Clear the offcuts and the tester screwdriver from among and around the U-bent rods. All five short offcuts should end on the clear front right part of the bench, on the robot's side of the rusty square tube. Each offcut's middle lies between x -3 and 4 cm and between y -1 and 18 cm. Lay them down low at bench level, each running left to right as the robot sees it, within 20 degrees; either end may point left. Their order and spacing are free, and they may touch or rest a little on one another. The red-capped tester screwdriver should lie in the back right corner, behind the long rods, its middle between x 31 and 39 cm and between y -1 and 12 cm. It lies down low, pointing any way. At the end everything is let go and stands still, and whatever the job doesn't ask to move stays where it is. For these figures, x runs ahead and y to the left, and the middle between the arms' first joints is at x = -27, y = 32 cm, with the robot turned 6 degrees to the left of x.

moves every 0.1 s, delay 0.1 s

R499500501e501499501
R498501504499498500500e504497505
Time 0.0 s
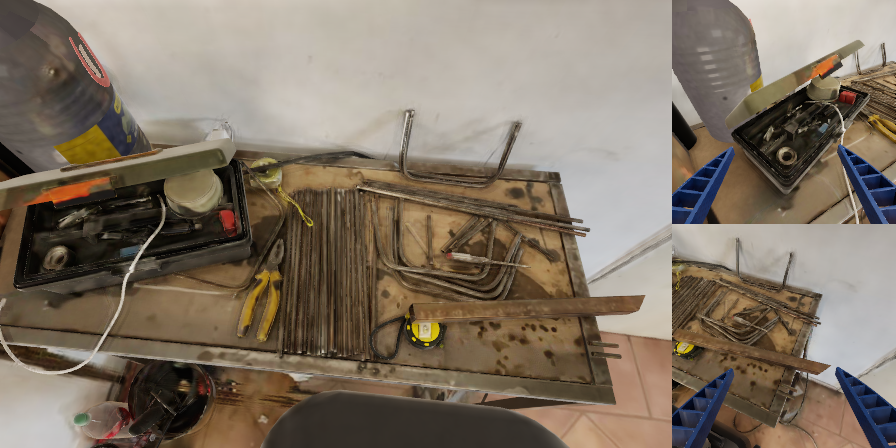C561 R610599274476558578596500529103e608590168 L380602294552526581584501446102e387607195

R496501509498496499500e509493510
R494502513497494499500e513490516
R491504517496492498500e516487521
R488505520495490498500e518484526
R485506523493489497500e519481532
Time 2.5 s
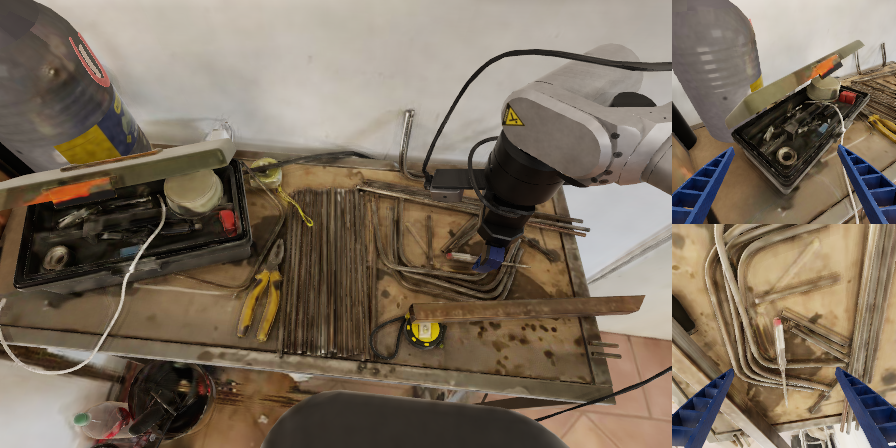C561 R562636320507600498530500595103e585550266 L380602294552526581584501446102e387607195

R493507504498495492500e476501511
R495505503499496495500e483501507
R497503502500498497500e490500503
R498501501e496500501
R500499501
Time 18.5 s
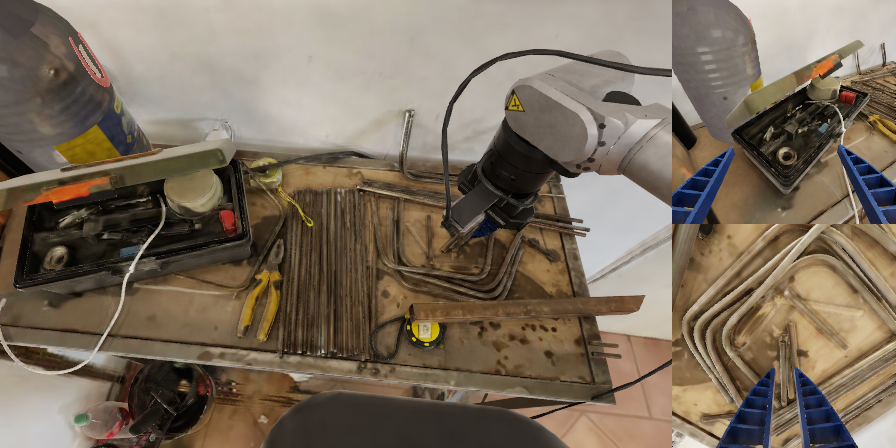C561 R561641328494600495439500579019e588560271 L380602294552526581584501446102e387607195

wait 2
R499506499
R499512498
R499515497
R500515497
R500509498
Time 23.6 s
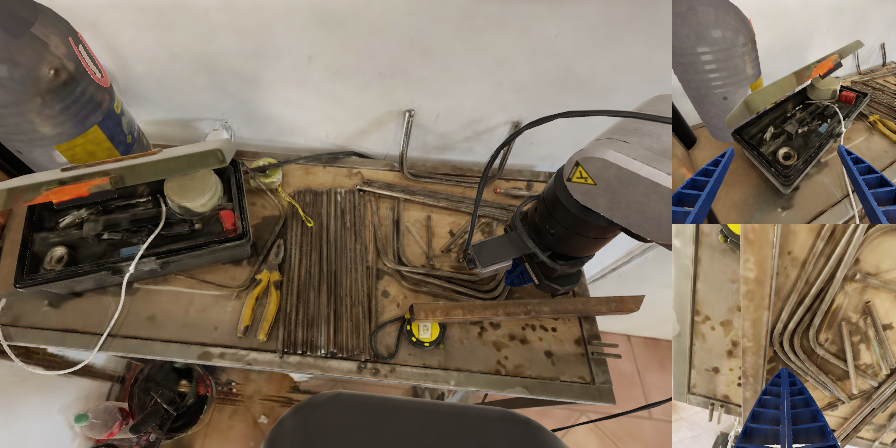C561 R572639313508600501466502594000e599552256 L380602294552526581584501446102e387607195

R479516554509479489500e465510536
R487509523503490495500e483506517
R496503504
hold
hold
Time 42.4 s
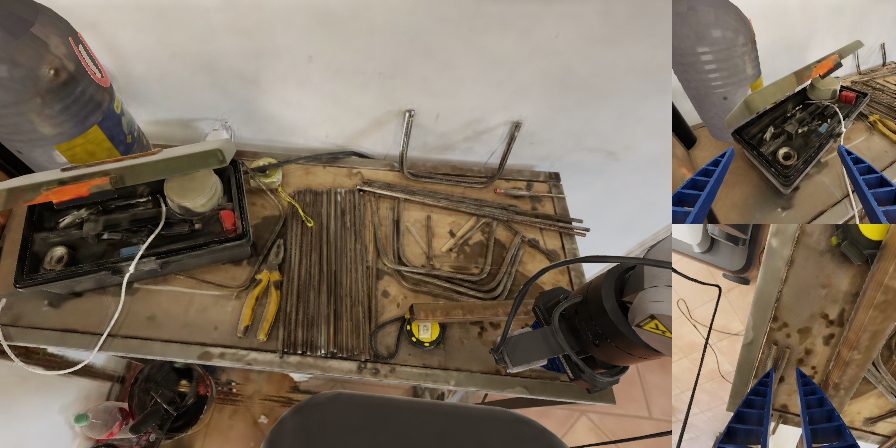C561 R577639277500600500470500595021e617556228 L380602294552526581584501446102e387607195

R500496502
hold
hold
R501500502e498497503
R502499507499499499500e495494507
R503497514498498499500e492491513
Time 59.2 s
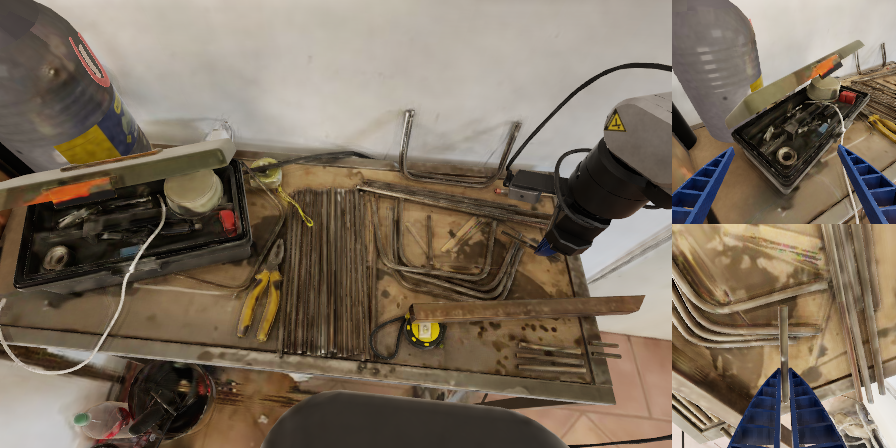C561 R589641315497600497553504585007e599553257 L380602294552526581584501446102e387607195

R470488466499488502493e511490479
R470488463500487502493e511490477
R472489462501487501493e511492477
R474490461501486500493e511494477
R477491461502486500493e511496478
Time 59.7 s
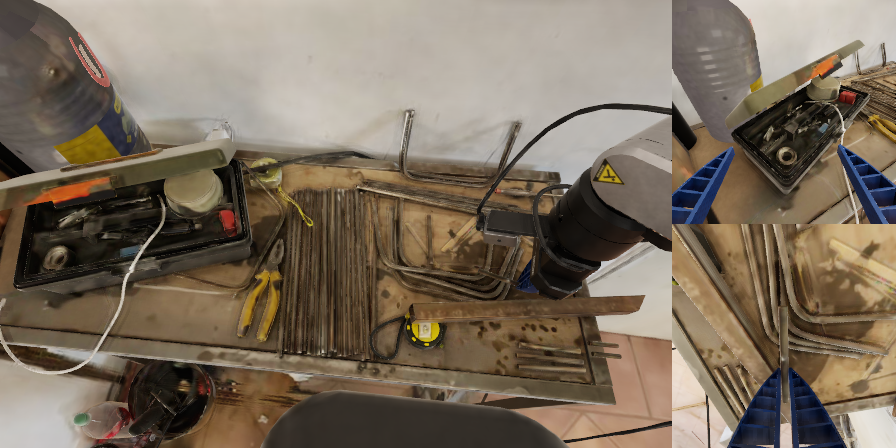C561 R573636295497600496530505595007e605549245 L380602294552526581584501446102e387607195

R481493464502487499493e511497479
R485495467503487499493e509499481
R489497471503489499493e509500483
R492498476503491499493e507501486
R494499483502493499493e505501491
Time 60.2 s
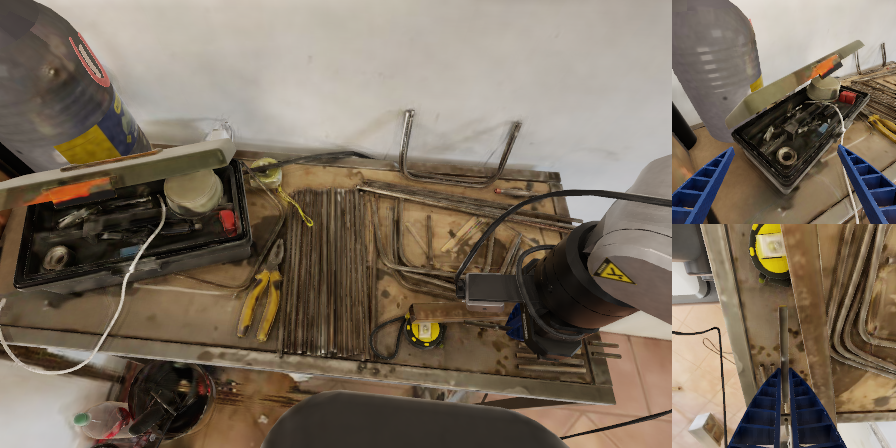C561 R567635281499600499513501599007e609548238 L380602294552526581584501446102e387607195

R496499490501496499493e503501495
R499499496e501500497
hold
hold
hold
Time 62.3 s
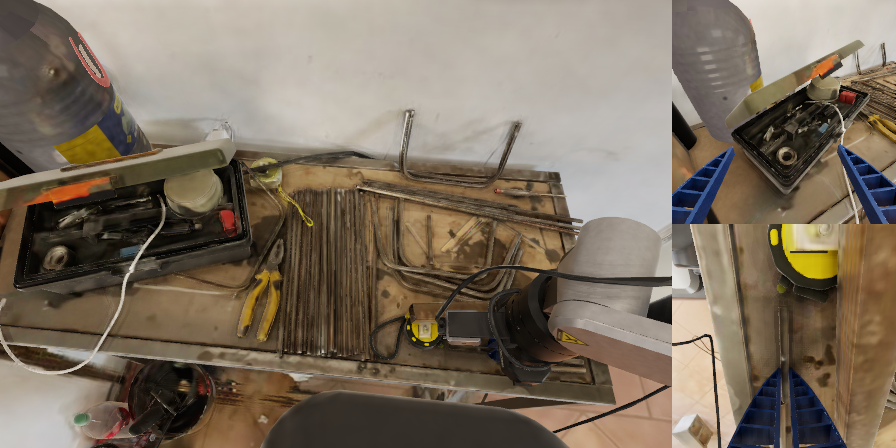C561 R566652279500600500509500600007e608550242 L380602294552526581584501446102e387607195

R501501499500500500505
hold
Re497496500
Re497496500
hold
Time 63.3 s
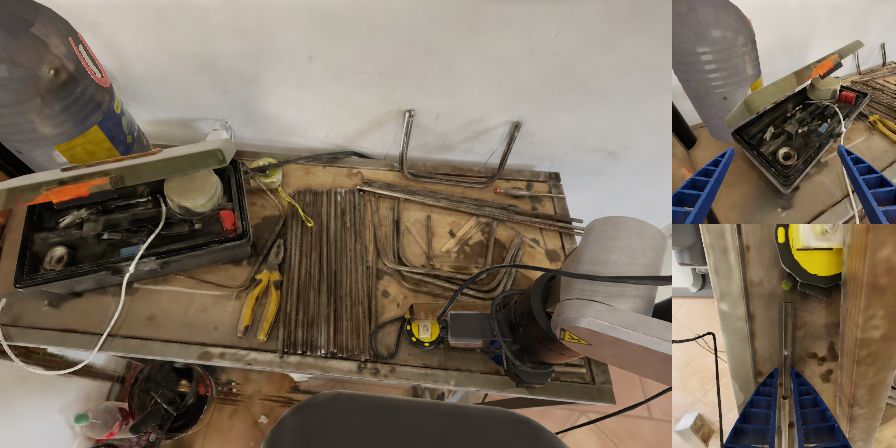C561 R566649278500600499509501600012e608549240 L380602294552526581584501446102e387607195

R499485502501508500510
R499485502501516500510
R499484503501518501506
R500484503501519501500
R500485502501519500500
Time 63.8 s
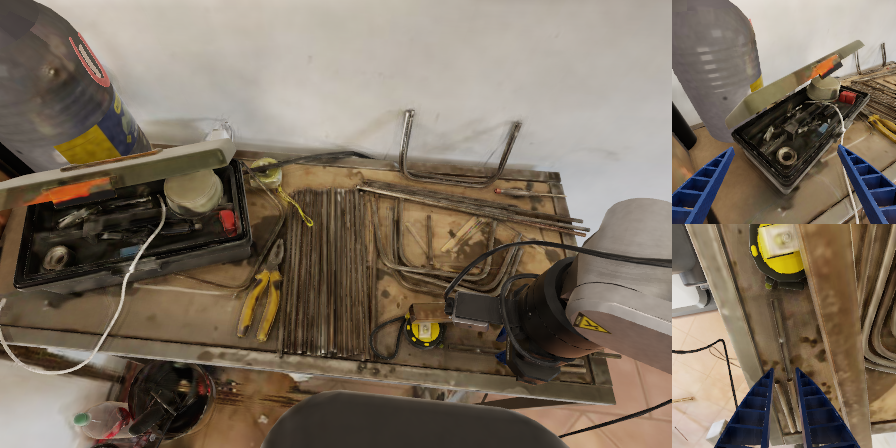C561 R566642278500600499534500594021e608548238 L380602294552526581584501446102e387607195

R499485502501518500500
R499491502501510500500
R500497502
hold
hold
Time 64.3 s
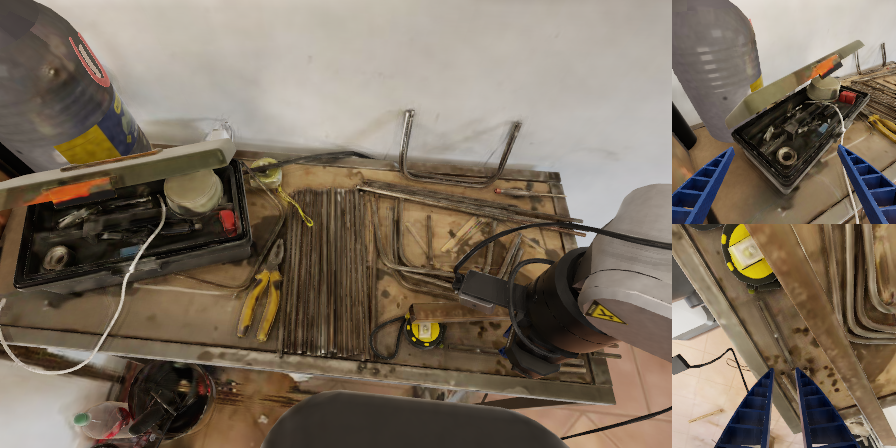C561 R566638278500600500549500587021e608546237 L380602294552526581584501446102e387607195

R500498503500502500500e498499501
R501497512500507499500e495497506
R502495523501513498500e490495513
R501494532502518497500e485495519
R499493540502522497500e481496525
R496494545503524498500e478499531
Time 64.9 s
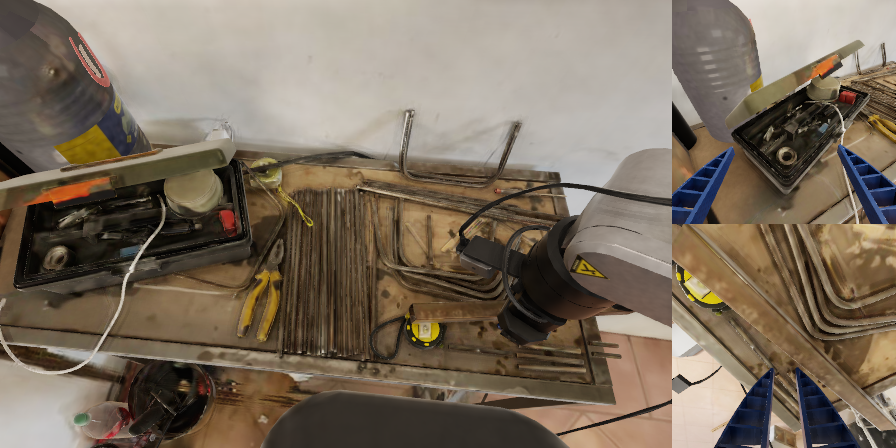C561 R567635293505600502573495568021e601546246 L380602294552526581584501446102e387607195

R491497548503526498500e475503534
R485501549502527499500e472507538
R480505547502527501500e471512538
R476509543501527502500e472516536
R473512538500526503500e472520534
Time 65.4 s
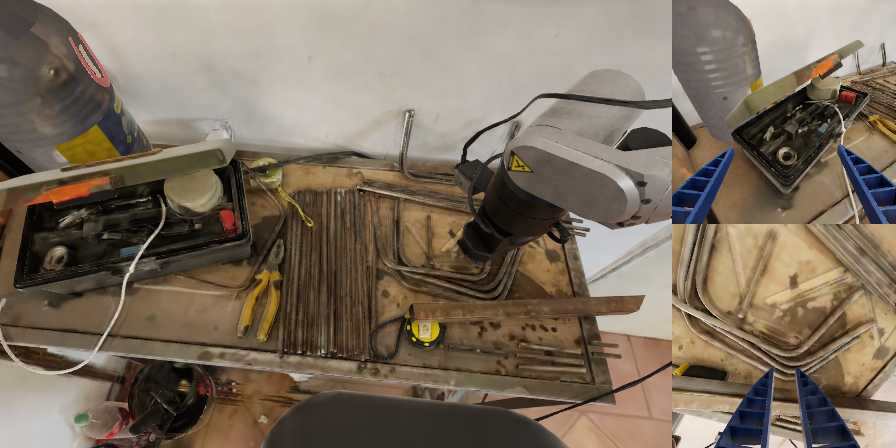C561 R560636315507600503595493529021e590550262 L380602294552526581584501446102e387607195

R472515532500524504500e474522530
R473516525499521504500e478522524
R476515519498518504500e480521520
R481513513498513503500e485516514
R489508507499508502500e491510508
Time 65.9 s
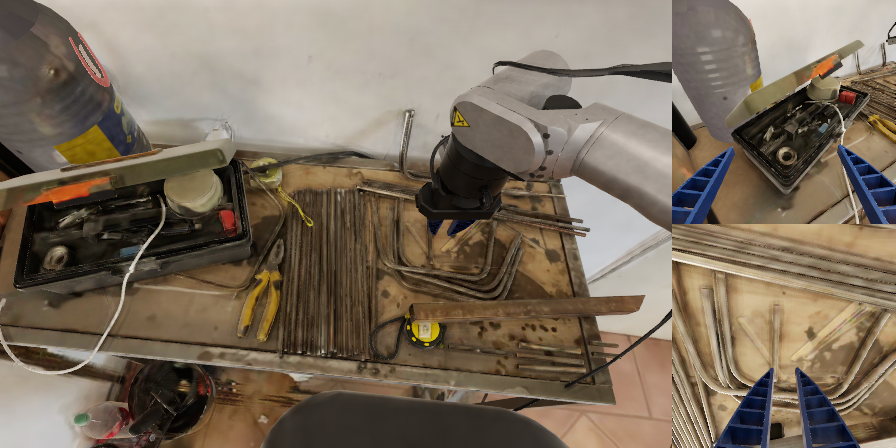C561 R548643327501600500600499493021e580558273 L380602294552526581584501446102e387607195

R495504503500503501500e496504503
R499501501
hold
hold
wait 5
R500505501
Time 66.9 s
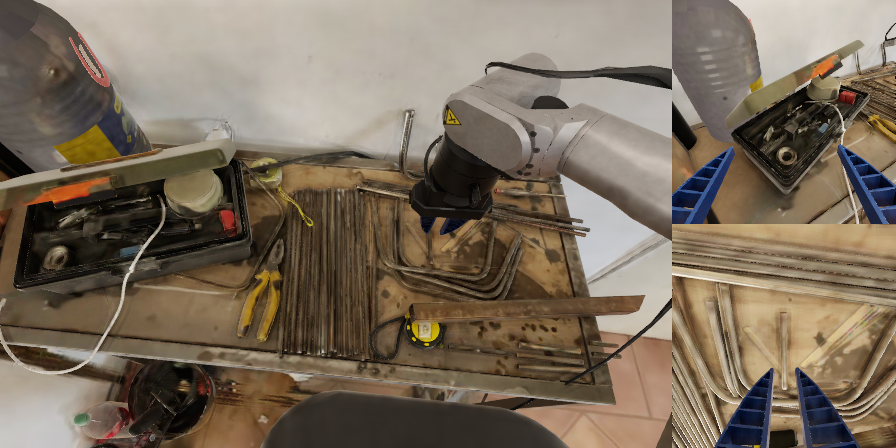C561 R547643328500600500600500491021e579560275 L380602294552526581584501446102e387607195

R500511500
R501516499
R501516499
R501510499
R500509499
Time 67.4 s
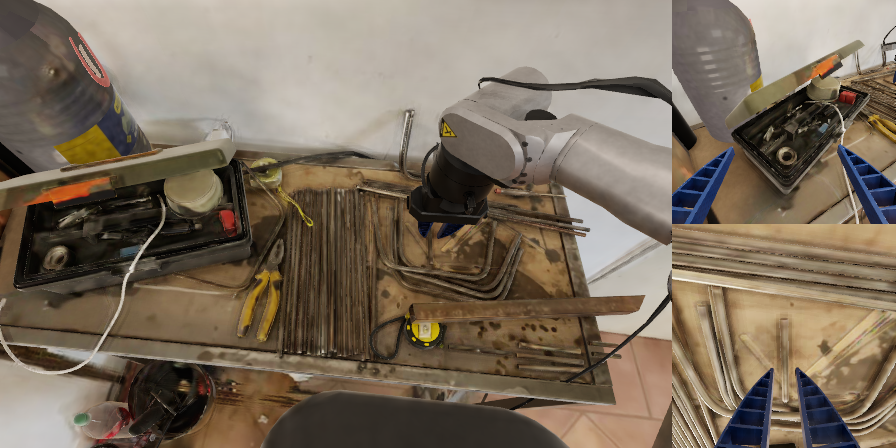C561 R547649328500600500600500491021e579562276 L380602294552526581584501446102e387607195

R500510500e496500502
R501509499e496500501
R502505500
R500503500
R500503500500499500479
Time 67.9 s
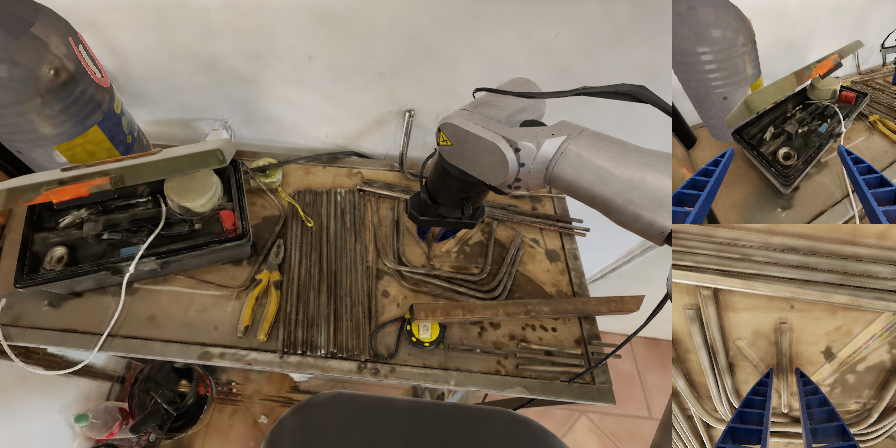C561 R546652328500600500600500491021e578562276 L380602294552526581584501446102e387607195

R500502499499499500479
R501501499499500500490
R501502499500500499494
R500502499500500499494
R500501499499500500493
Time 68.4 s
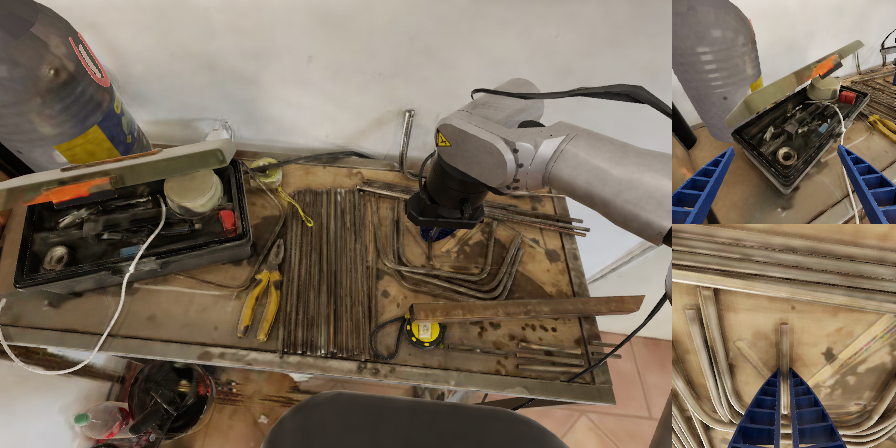C561 R547652328500600501600500491007e578562276 L380602294552526581584501446102e387607195

R500495499
R501490499
R500485501
R499482503
R499483503501492500493
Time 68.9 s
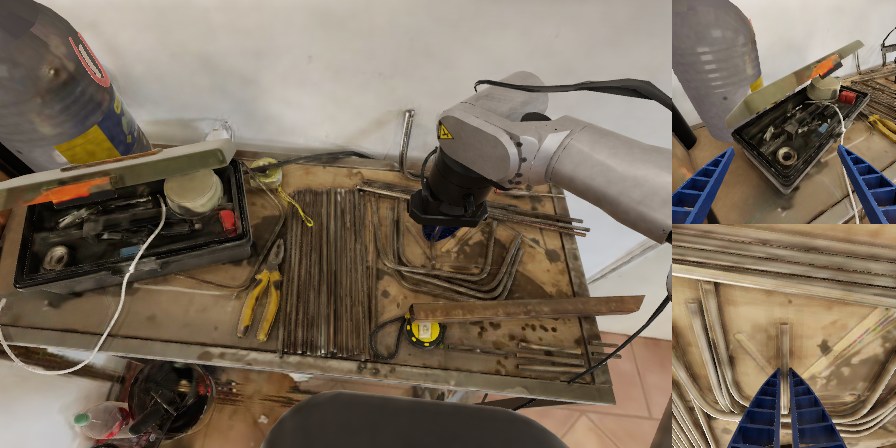C561 R547648327500600499600499491007e578561276 L380602294552526581584501446102e387607195

R499483502501484500493
R499488502501490501493
R499494503
R500497502
R499498501e497495499
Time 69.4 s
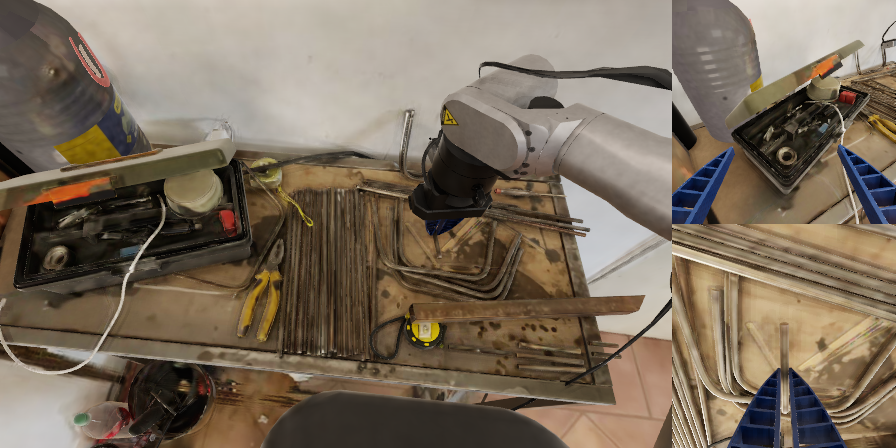C561 R547644328500600499600500505007e578560275 L380602294552526581584501446102e387607195

R499498501
R501498502
hold
hold
hold
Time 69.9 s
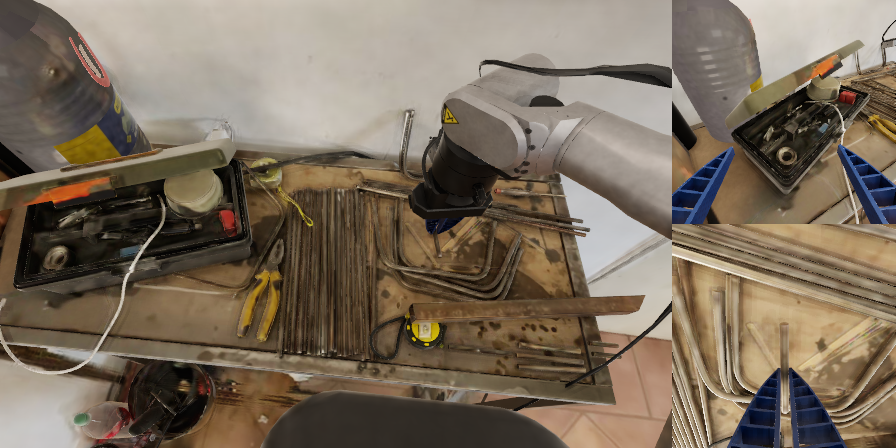C561 R547644328500600500600500505007e577559275 L380602294552526581584501446102e387607195

hold
hold
R500499499500498500493e501498499
R503497494500495500493e505495496
R506493488500490500493e511491492
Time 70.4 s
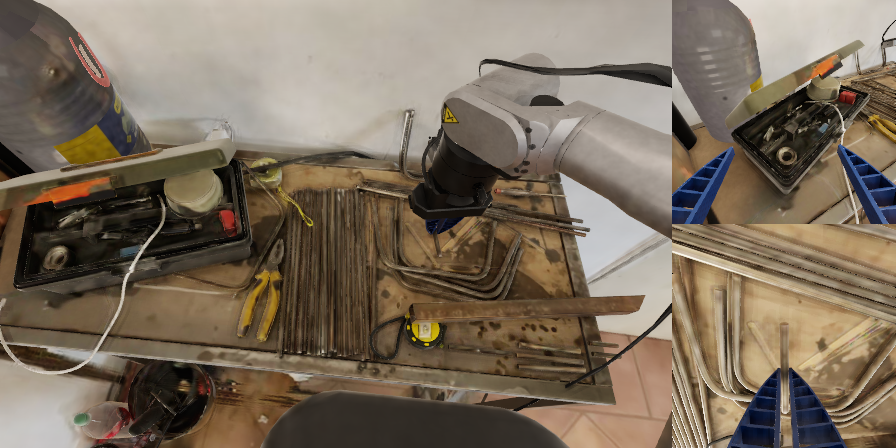C561 R547643327500600500600500509007e579558273 L380602294552526581584501446102e387607195

R510490482500484499493e516488488
R512488476500480499493e520486484
R512487470499477500493e523485480
R513486465499474500493e526485476
R515487461499472500493e528486473
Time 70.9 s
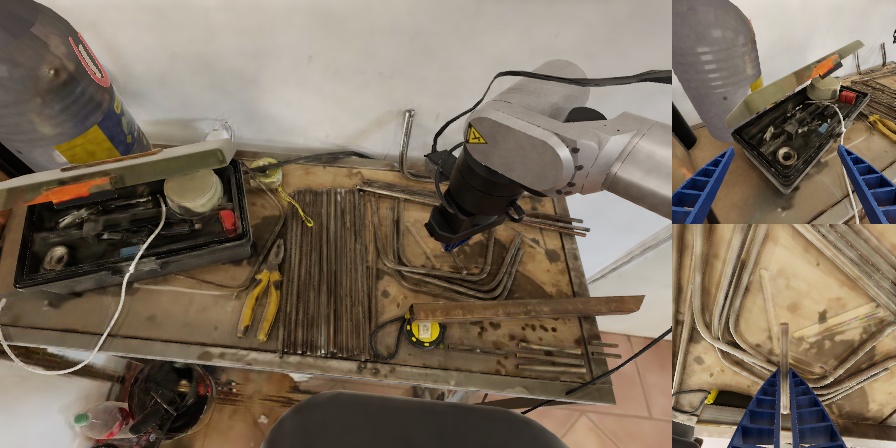C561 R552638314501600499589500546007e588552265 L380602294552526581584501446102e387607195

R514489458500470501493e529488470
R513491456500469501493e528491469
R511493455500468501493e527494469
R510496456500469500493e525497469
R510498457500471500493e523499470
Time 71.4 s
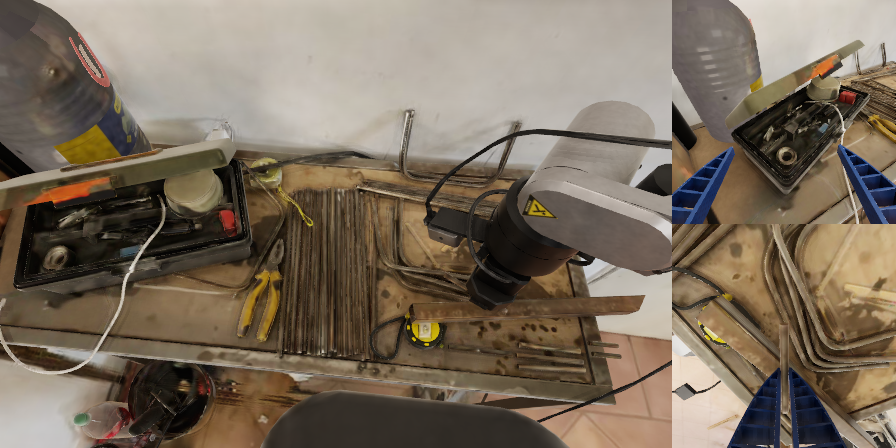C561 R558634290500600499544501590007e601548249 L380602294552526581584501446102e387607195

R508500460501474500493e521502472
R507502466501477500493e518503475
R504502472501481500493e514504480
R503502479501486500493e511504485
R502501488500491501493e507503491
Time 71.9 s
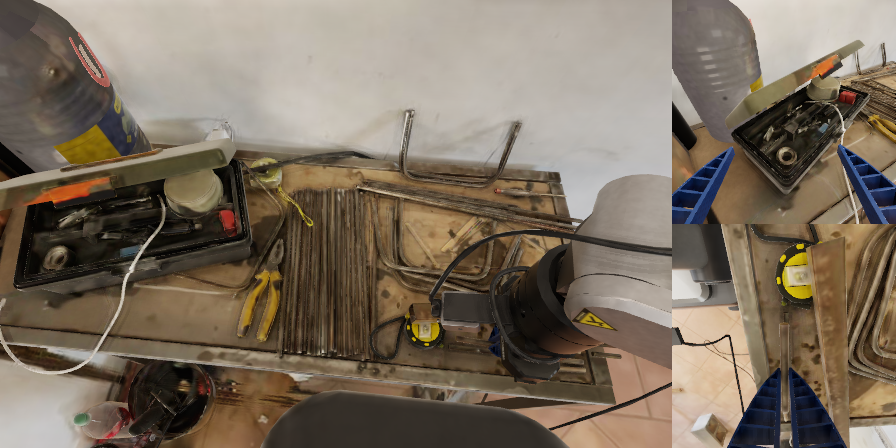C561 R560634275500600500511500599007e608548240 L380602294552526581584501446102e387607195

R501500495500497500493e503501496
hold
hold
hold
hold
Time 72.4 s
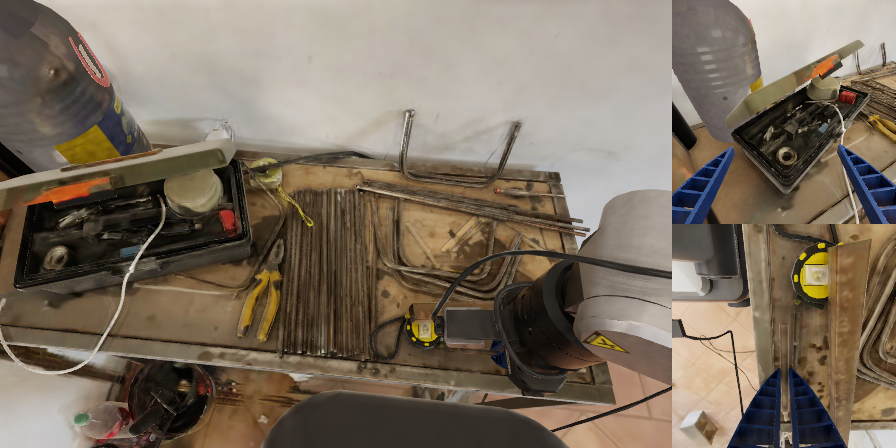C561 R560634275500600500509500600007e609549238 L380602294552526581584501446102e387607195

R500506500
R500512500
R500515499
R501515498
R501515498
R500515498
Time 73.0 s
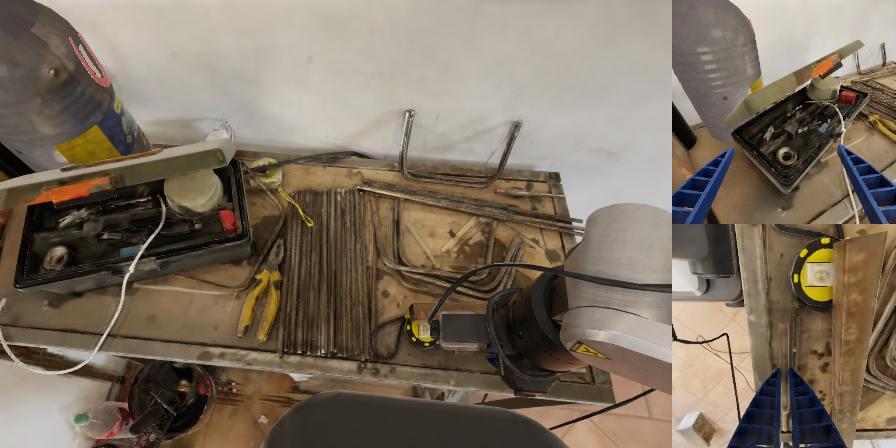C561 R560641275500600501509499600007e609550240 L380602294552526581584501446102e387607195

R500515498
R500515498
R500516498
R500515498
R501509498e497497501
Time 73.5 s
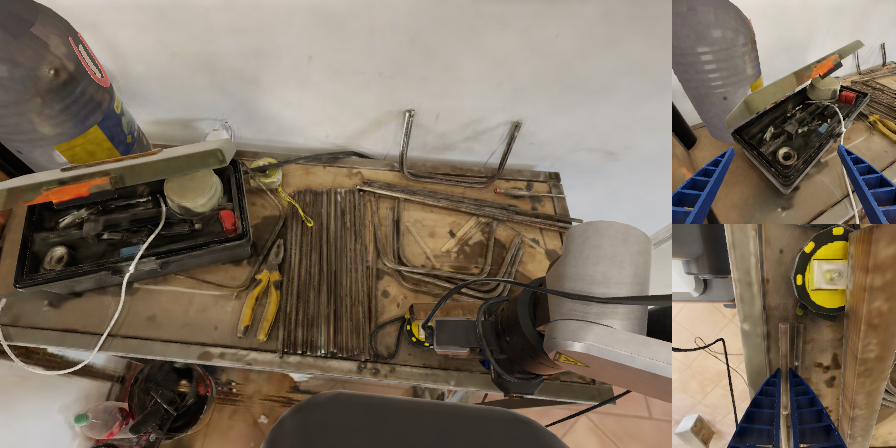C561 R560648275500600500509500600007e608551243 L380602294552526581584501446102e387607195

R501509498e497497501
R500510500
R500508499
R500505498
R500504498
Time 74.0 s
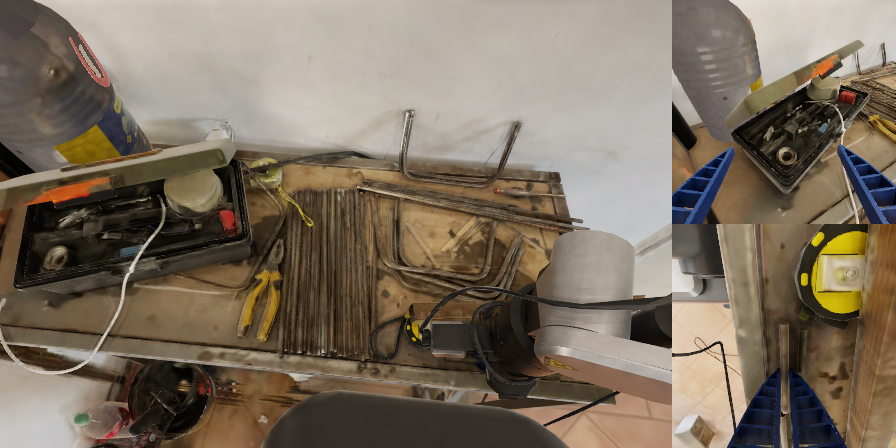C561 R560652275501600500509499600007e607551244 L380602294552526581584501446102e387607195

R500503499500500501514
R500502499500500501505
hold
hold
hold
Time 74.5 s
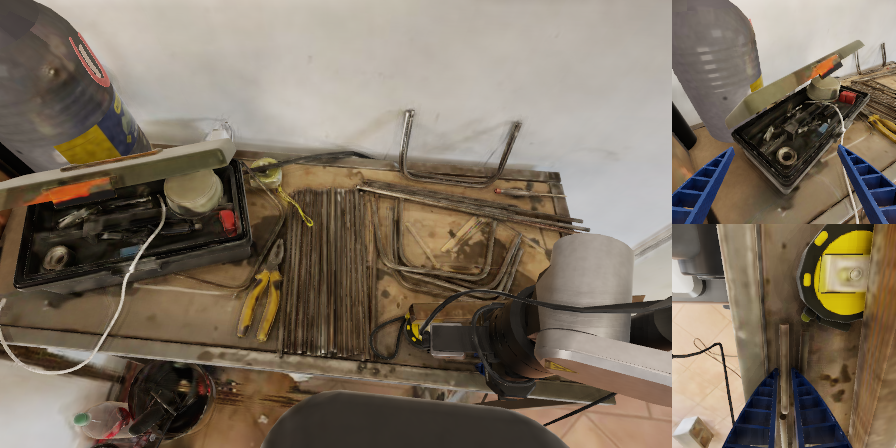C561 R560652275500600501509499600013e608551243 L380602294552526581584501446102e387607195

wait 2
R501494500
R500488500
R499485502
R499484503
R500484502500500500517
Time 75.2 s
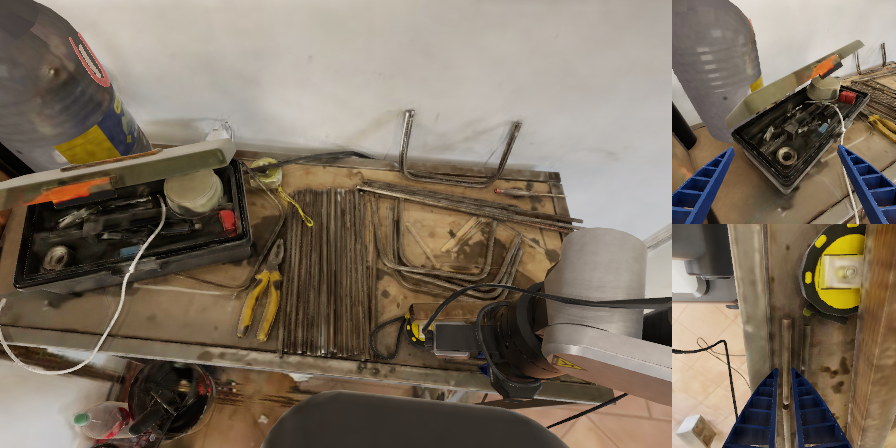C561 R560647274500600499509501600016e608550242 L380602294552526581584501446102e387607195

R500484503501500500517
R499490503501500500511
R499496502
hold
hold
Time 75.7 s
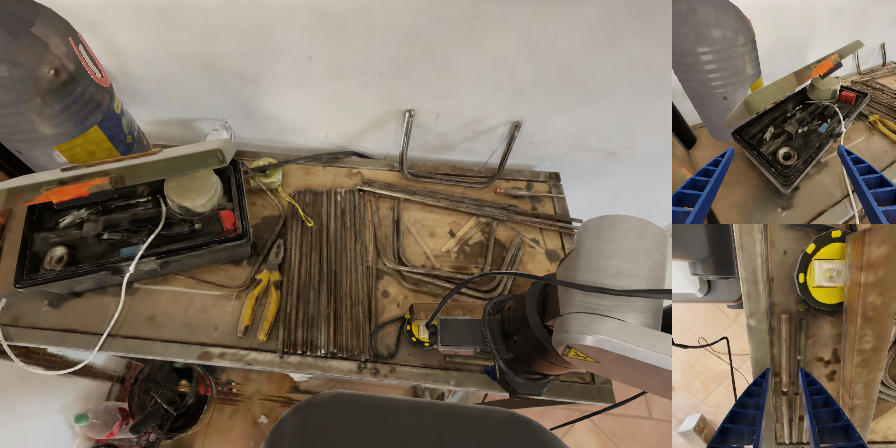C561 R560644274500600500510500600029e610550238 L380602294552526581584501446102e387607195

hold
R505494502501500499500e502499496
R518482503501501498500e508501484
R529470501e516506471
R531465498e519511466
R526469494501500502500e518514469
R515480494e512512479
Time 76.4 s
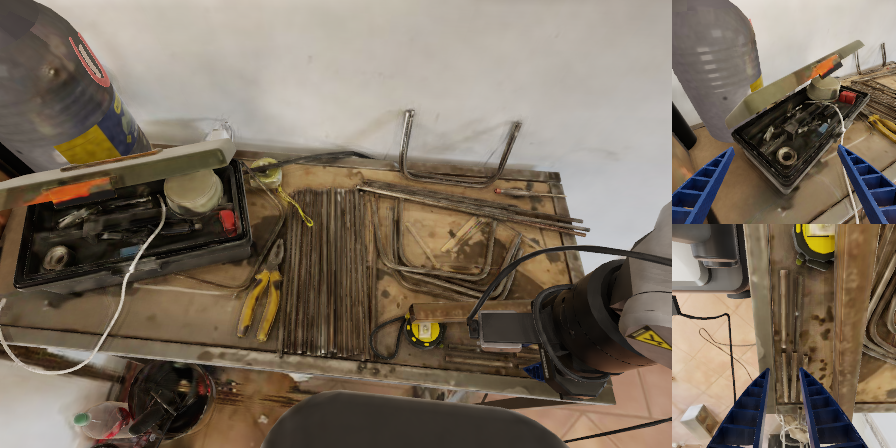C561 R574630272501600500509500600029e614553229 L380602294552526581584501446102e387607195

R505492498e505506492
R501498500
hold
hold
hold
